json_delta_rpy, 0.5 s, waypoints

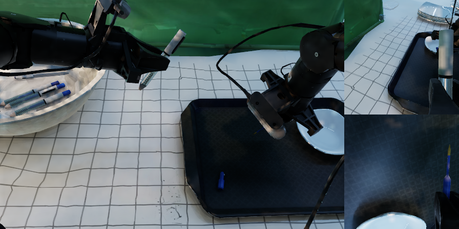R 402 -184 80, 25 -1 -97, 84 50 21, 6. L 412 59 219, 33 -87 -37, -92 -38 9, 13. Camera 9 48 518, 67 -3 -74, -1 -100 3

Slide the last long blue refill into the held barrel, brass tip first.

{"right": {"position": {"x": 31.5, "y": 91.5, "z": 180.3}, "rotation": {"roll": -12.3, "pitch": -31.8, "yaw": 23.7}, "grip": 0.00}, "left": {"position": {"x": 0.0, "y": 0.1, "z": -0.3}, "grip": 0.00}}
